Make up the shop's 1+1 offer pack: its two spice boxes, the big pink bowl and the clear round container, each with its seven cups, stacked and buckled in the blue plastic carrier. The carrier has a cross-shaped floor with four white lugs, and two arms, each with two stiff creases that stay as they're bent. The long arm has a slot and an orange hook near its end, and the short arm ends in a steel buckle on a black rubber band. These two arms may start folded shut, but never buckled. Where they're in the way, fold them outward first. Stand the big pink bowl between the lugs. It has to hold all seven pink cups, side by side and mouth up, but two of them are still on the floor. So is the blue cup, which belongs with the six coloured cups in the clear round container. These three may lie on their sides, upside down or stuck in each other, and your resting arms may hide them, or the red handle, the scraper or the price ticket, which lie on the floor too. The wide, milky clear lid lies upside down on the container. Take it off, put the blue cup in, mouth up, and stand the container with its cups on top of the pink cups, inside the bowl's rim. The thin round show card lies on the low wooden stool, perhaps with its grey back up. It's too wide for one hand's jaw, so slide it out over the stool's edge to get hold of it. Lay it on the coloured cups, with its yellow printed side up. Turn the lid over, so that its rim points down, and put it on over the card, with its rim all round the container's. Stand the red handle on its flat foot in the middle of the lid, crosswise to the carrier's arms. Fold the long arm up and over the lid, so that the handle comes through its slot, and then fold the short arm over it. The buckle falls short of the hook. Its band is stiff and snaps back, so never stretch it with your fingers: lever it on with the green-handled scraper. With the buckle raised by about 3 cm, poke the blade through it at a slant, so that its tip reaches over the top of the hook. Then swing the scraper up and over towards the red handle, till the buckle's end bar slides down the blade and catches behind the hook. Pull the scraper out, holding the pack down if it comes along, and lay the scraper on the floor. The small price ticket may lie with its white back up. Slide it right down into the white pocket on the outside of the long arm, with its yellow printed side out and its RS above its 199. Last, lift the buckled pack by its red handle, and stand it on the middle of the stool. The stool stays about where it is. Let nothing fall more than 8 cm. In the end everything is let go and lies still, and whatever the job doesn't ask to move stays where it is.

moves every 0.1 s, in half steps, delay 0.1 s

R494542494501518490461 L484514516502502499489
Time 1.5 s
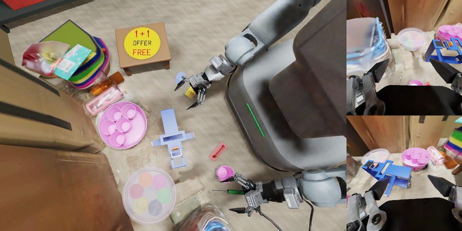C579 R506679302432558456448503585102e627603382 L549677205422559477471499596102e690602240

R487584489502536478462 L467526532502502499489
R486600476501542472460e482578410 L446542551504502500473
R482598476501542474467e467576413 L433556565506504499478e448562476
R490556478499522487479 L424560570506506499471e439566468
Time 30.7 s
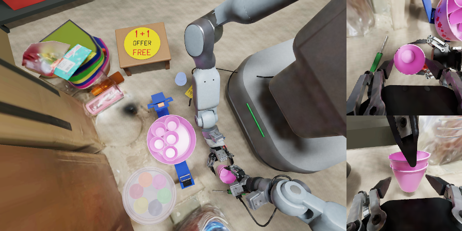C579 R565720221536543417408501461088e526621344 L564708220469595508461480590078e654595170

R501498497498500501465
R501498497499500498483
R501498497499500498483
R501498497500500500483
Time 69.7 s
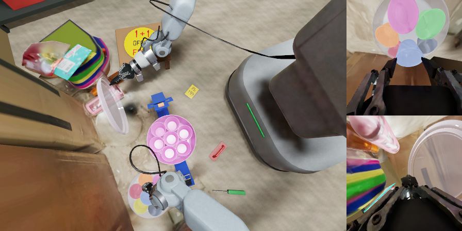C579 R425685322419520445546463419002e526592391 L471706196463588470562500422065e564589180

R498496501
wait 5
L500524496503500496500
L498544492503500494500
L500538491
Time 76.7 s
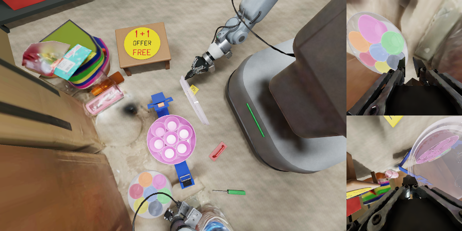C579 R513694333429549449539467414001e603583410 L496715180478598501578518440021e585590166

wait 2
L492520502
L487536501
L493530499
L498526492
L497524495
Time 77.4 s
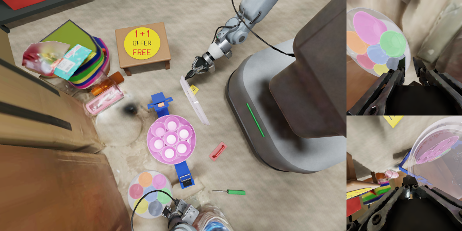C579 R513694333429549449539466414001e603583410 L494720181478598501578518440021e582593169

L499524498
L503516496
L500512496
L499514498
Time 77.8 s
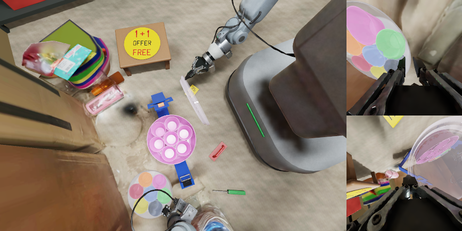C579 R513694333429549449539466414001e603583410 L493724180478598501578518440021e580595171

L499516498
L501516497
L500516496
L501510497
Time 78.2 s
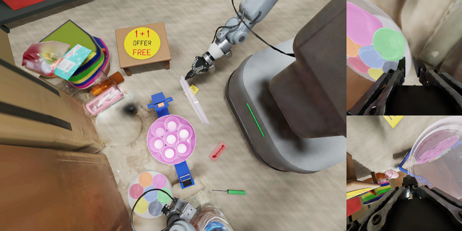C579 R513694333429549449539466414001e603583410 L492727180478598501578518440021e579596173

L502504499499502498479
L502500499499502498479
L499498498500500500489
hold
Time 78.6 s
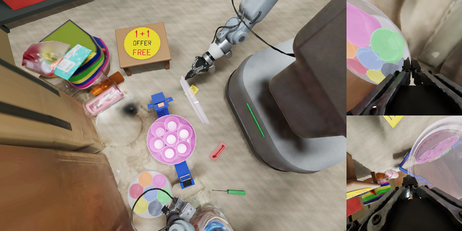C579 R513694333429549449539466414001e603583410 L492728181479598501577518439003e578597174

hold
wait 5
L502486499
L502472499
L497454502
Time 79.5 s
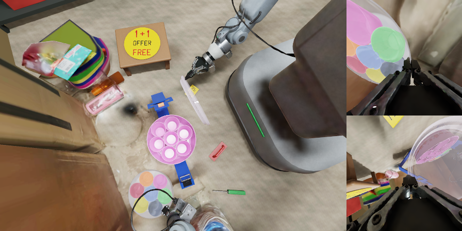C579 R513694333429549449539466414001e603583410 L493726180479598501578517439002e579595173

L490438506
L484428513
L485428518501502502499
L486426536502508503499
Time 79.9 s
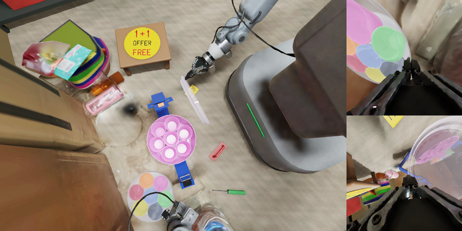C579 R513694333429549449539466414001e603583410 L494715180480598500578516439002e582590167

L481422545502510503499
L487426558501510502499
L488432564502510503499
L497444573502512503499e508494493
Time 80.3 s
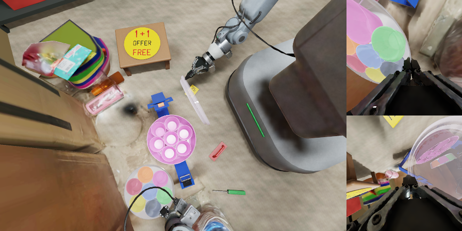C579 R513694333429549449539466414001e603583410 L493701188480598502574516435002e584585164

L505452575501510502499e507500496
L509460586502510503499
L513466589502512503499
L517472587503512501499
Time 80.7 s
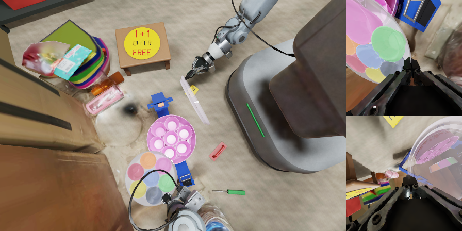C579 R513694333429549449539466414001e603583410 L495693203479598503569517430002e585584163

L518474586503512501499
L518480589501512502499
L522488589501512502499
L526496591501512502499
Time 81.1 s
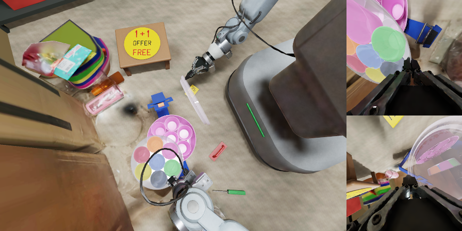C579 R513694333429549449539466414001e603583410 L499689218480598505564517425002e583585164

L529502589500510500499
L531514584502510499499e492534523
L530522575503512501499e497536523
L535544554503510501499
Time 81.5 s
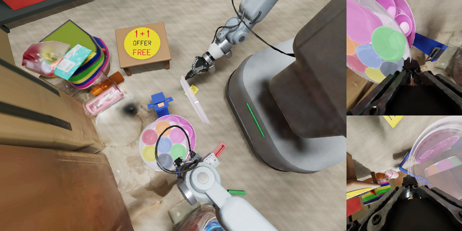C579 R513694333429549449539466414001e603583410 L505691234480598506558516420002e580589168

L531560540503510501499
L529556523502508499499
L518544513
L505520509
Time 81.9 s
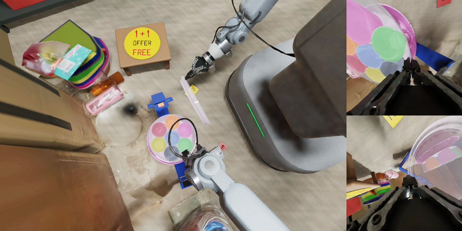C579 R513694333429549449539466414001e603583410 L511701240480598508553517417002e581594171

L499506507
L494498506
L494498506
L495498503
L495498503
L495498503
L497498502
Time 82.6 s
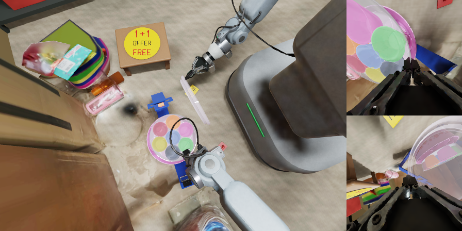C579 R513694333429549449539466414001e603583410 L512703241480598508553517417002e581595171

hold
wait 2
L496510500502502499499
L493518499504502500499
L495518496
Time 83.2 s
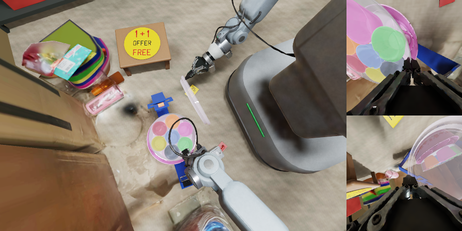C579 R513694333429549449539466414001e603583410 L511704242480598510552519417002e581596171

L500516496
L499514498
L502514499
L503516498
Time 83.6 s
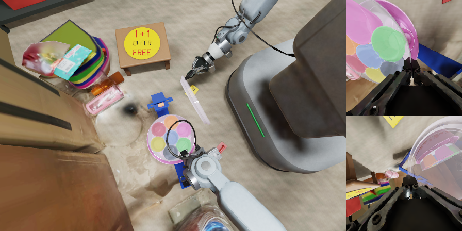C579 R513694333429549449539466414001e603583410 L510706241480597510552520417002e581596172

L504518500
L504514503
L505508502502500499514
L506506499502500499513
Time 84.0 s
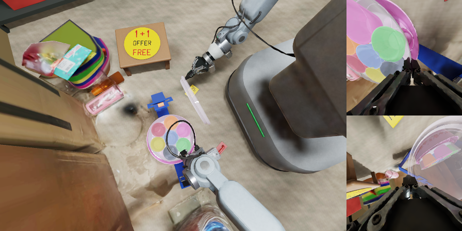C579 R513694333429549449539466414001e603583410 L510708241480597511552520417003e581597173

L507504496499500498510
L506504494
L505504497
L503502498
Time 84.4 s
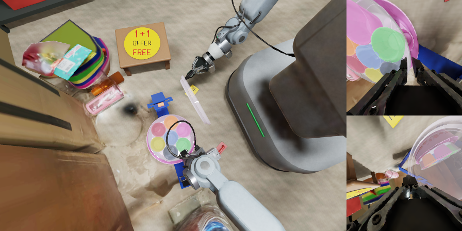C579 R513694333429549449539466414001e604583410 L510709241480597511552520417013e581597173

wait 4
R501478513498502501499
R501454527497502504499
R500424546496500509499
R502406556494502510499e547424506
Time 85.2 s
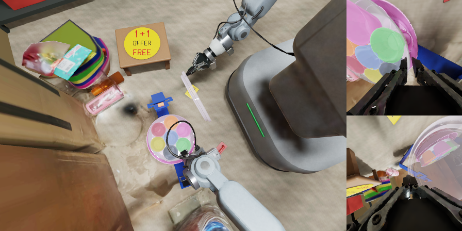C579 R514688337428546449538465414001e605577412 L510709241480597511552520417013e581597173

R493404557496502509499e562428495
R481404556496504509499
R458410544497502511499
R446418530497502511499e531476490
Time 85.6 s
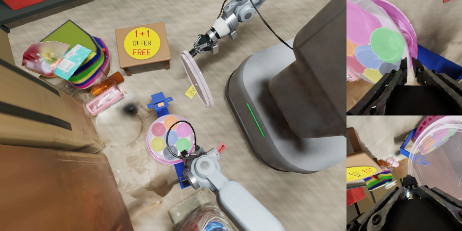C579 R511669348424540449539464415001e612564413 L510709241480597511552520417013e581597173

R422424516495502512499e527506487
R406428512495504512499
R393436498496502514499 L503482498
R390446488495502512499 L507462496
